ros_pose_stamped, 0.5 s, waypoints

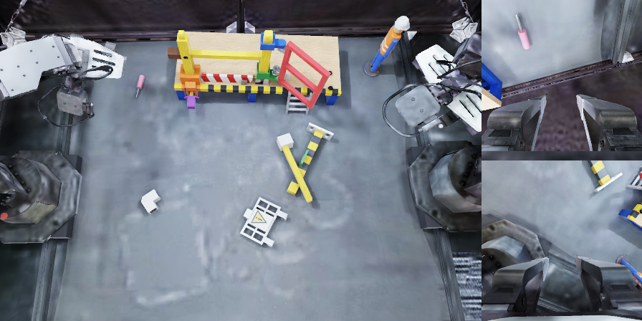R 94 -326 211, 1 1 -100, 89 46 1, 32. L 288 303 140, 57 1 -82, 21 96 16, 33. Camera -177 20 787, 31 -1 -95, -3 -100 0
right_pose: {position: {x: 0.0936, y: -0.3258, z: 0.2115}, orientation: {x: 0.518, y: 0.855, z: 0.005, w: 0.002}}
right_gripper: {position: 0.0321}
left_pose: {position: {x: 0.2879, y: 0.3035, z: 0.1398}, orientation: {x: 0.127, y: 0.946, z: 0.046, w: 0.295}}
left_gripper: {position: 0.0328}

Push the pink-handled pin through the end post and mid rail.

right_pose: {position: {x: 0.0934, y: -0.3258, z: 0.2113}, orientation: {x: 0.518, y: 0.855, z: 0.005, w: 0.002}}
right_gripper: {position: 0.0318}
left_pose: {position: {x: 0.3044, y: 0.2482, z: 0.0466}, orientation: {x: 0.105, y: 0.992, z: 0.062, w: 0.001}}
left_gripper: {position: 0.0322}
